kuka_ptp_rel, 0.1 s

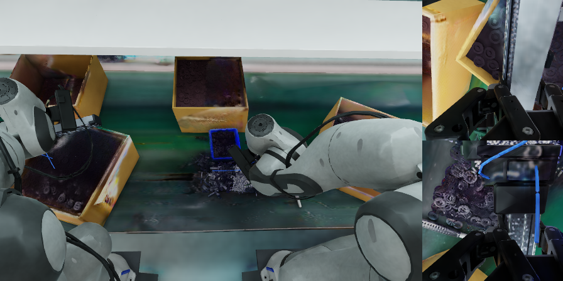R joints 18 -8 -6 -160 -39 153 108, 385 -245 103, 16 -24 -96, 87 50 2, 33. L joints 45 -21 -25 -156 -4 157 -83, 432 498 228, 27 24 -93, -90 -26 -34, 33. Camera -8 -11 942, 50 -4 -87, -2 -100 3

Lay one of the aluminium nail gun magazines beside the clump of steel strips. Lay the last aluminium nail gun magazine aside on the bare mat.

R: PTP_REL {A1 0.67, A2 -0.62, A3 0.85, A4 -0.65, A5 1.08, A6 -0.47, A7 1.77}
R: GRIP(0.3)
L: PTP_REL {A1 1.90, A2 0.64, A3 0.05, A4 1.05, A5 1.17, A6 -1.54, A7 -1.40}
L: GRIP(0.0)
